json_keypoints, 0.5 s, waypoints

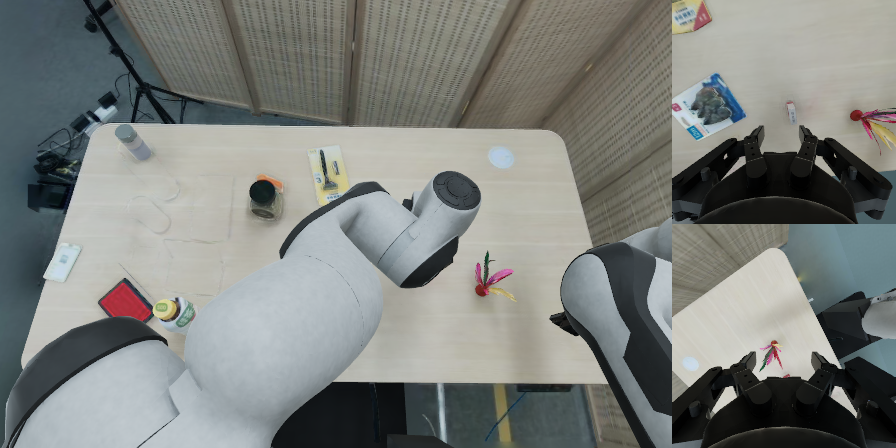R 364 -400 262, 0 0 -100, -88 48 0, 85. L 451 -169 108, -5 0 -100, -8 -100 1, 55. Camera 224 -4 882, 38 0 -92, 4 -100 1
{"right": {"points": [364.6, -400.2, 382.3, 410.4, -425.0, 262.2, 318.3, -374.6, 262.5]}, "left": {"points": [457.5, -169.1, 228.2, 448.4, -206.8, 108.5, 454.0, -131.7, 108.1]}}

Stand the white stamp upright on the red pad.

{"right": {"points": [364.7, -400.3, 382.4, 410.4, -425.0, 262.2, 318.6, -374.8, 262.6]}, "left": {"points": [462.0, -190.0, 220.7, 463.4, -227.9, 100.8, 461.8, -152.6, 100.6]}}
